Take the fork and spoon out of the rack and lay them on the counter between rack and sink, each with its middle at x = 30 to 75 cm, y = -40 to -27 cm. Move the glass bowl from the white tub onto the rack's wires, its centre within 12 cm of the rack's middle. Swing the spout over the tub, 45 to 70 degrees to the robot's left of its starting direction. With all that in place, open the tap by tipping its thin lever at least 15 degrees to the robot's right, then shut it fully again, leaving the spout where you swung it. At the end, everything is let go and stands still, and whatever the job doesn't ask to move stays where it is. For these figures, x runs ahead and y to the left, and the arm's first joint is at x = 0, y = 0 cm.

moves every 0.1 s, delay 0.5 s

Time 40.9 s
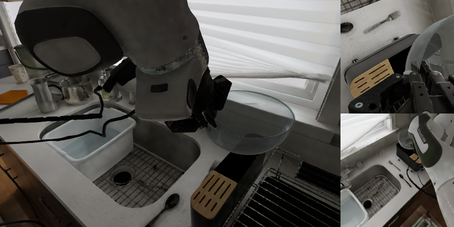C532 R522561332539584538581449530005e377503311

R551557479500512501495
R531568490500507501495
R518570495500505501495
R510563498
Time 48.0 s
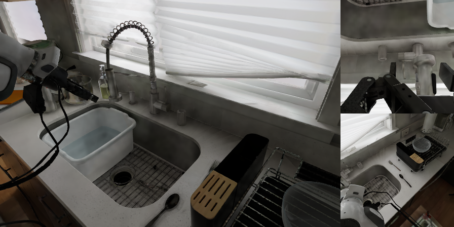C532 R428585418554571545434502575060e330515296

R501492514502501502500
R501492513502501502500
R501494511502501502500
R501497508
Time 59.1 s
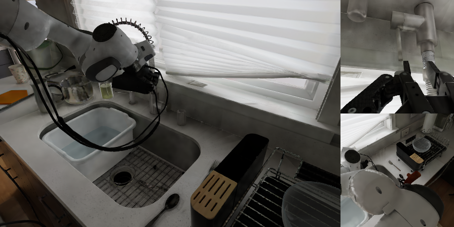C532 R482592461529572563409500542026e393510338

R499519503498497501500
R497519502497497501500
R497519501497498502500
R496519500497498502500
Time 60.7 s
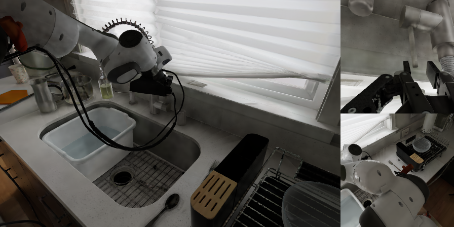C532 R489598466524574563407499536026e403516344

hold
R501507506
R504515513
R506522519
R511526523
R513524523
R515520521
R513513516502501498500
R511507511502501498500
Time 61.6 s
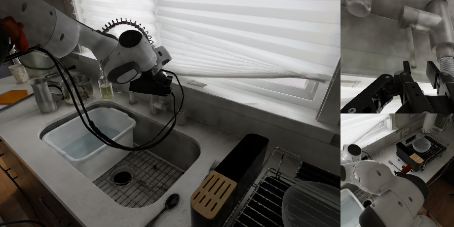C532 R489600468523574563407499536026e404517345

R509503507502501498500
R508501505502501498500
R507501505502501498500
R507501504502501498500
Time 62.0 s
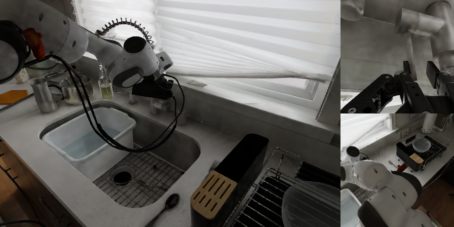C532 R490606472522575562406498535026e407520348

R505502504
R503502503
R501501503
hold
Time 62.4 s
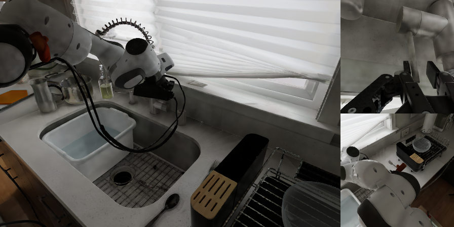C532 R491606473522574563407498536026e408522349

hold
hold
hold
hold
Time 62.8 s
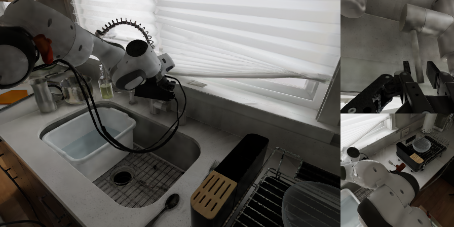C532 R492607474524573563407499537026e409523350

hold
R504501495
R509502491
R514503487
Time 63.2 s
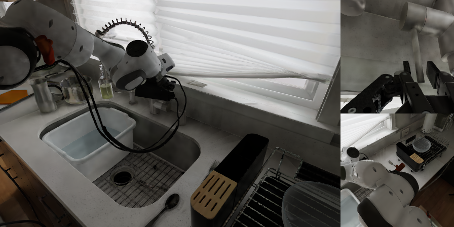C532 R492607475524573564407499536026e409523350

R517504485
R516506486
R516507487
R511505490
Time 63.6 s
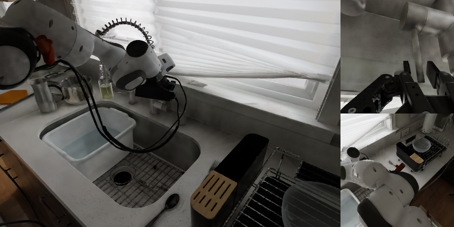C532 R493607474524573564407499536026e410523350

R508504493
R504502496
R503501497
R502501498
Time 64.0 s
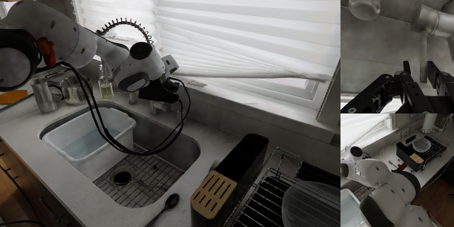C532 R497608471525573564407500537026e411523349

R502501498
R502501498
R502501498
R502501498
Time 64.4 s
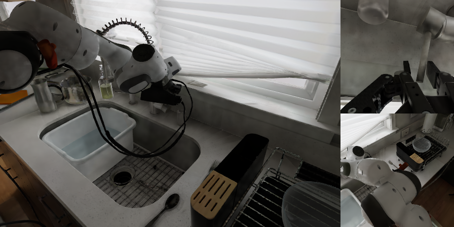C532 R499609469525573564407500537026e412524348

hold
hold
hold
hold
R494498504
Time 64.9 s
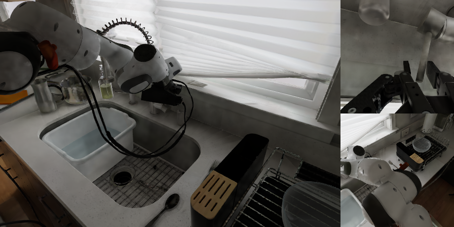C532 R499609469524573564407499536026e412524348

R489496508
R485495511
R482495514
R481496513
R481496512
R480497511
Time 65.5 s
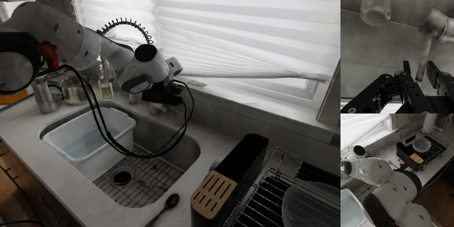C532 R499609469524573564407499536026e412524348

R480498511
R480498510
R481498508
R485498505
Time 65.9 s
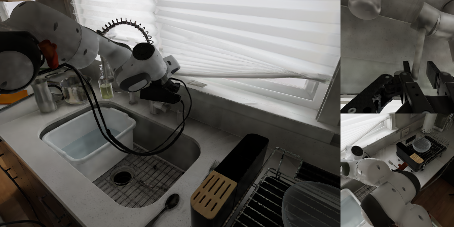C532 R496608473523573565406499535026e412524349

R488498502
R490499500
R491499499
R491499499
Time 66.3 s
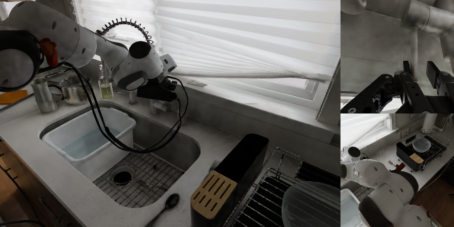C532 R493607476522573565406498534026e411524350

R492499499
R493499498
R494500497
R494500497
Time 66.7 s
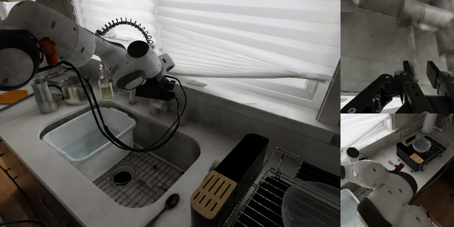C532 R492607477523573565406498534026e410524351

R494500498
R494500499
R495500500
R495500501
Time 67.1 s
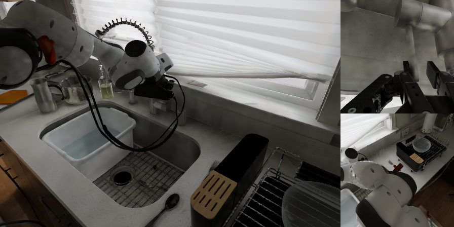C532 R491607477524573564407499536026e409524352

R495500501
R495501502
R495501502
R495501502
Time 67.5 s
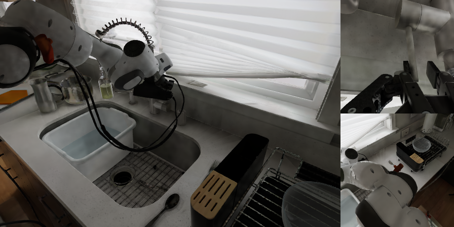C532 R491607476525573564407500537026e408523351

R495501502
R495501502
R495501502
R496497497499499501505
R497494492499499501505
R498489487499499501508
R501486483
R501478477
R502471471
R501465466501500500523
R500462462501500499523
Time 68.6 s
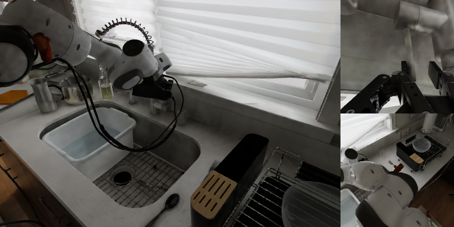C532 R489606475524574563407500536033e407521350

R500464464501499499536
R500468467501499499527
R502475474501499499527
R504481480501499498518
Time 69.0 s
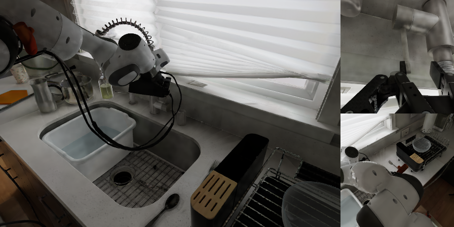C532 R487599469524574563407499537039e402516345

R507488488501499498510
R509493494
R512496498
R513497500
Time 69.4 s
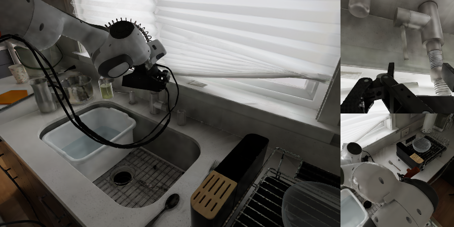C532 R484590460524574562407498537074e395511338

R514496501
R513496501
R511496503
R507497506
